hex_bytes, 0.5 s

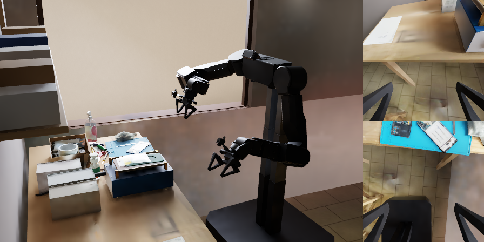R 4 668 1942, -38 91 -17, -42 0 91, 99. L 146 740 1415, -72 51 -46, -45 17 88, 99. Base. Camera 853, 0 34 94, 100 0 0

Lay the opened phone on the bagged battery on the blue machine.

80080080080080080001A80080080080080080002E93B7D282B
